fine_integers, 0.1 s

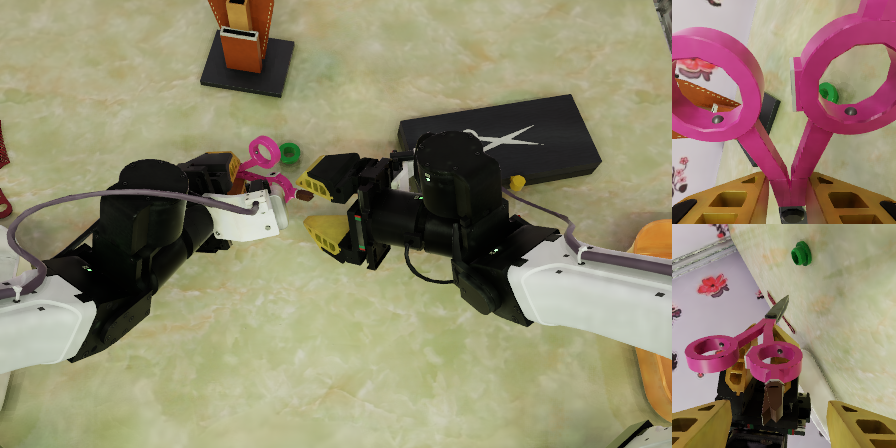R 298 5 127, 37 85 -37, -49 -16 -86, 49. L 347 95 104, 81 -39 -44, -55 -23 -80, 18. Camera 2 3 707, 42 -4 -91, -2 -100 4
29804,486,12701,-17919,7639,-16,4897,34660,9477,10395,-17158,16974,-14200,1825

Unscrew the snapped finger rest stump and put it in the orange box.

30490,718,12571,-17701,7861,-301,4999,34677,9480,10415,-17156,16963,-14201,0
